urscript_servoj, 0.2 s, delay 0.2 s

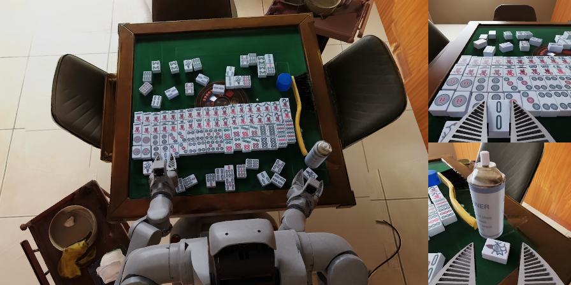R joints -115 10 -13 -162 9 -39 -42, 285 -327 65, 63 -47 -62, -60 -80 0, 72. L joints 94 27 -1 -155 -42 47 37, 412 223 69, 82 2 -57, 2 -100 -1, 35. Camera -36 54 1284, 38 -2 -93, -7 -100 -1
servoj([-2.0056, 0.1666, -0.2247, -2.8284, 0.1582, -0.6732, -0.7361]) # right
rq_move(102) # right
servoj([1.6450, 0.4775, -0.0205, -2.7121, -0.7320, 0.8178, 0.6501]) # left
rq_move(180) # left

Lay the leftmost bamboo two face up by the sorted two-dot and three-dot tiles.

rq_move(103) # right
servoj([1.7122, 0.4756, -0.0202, -2.7219, -0.6829, 0.7757, 0.6171]) # left
rq_move(207) # left
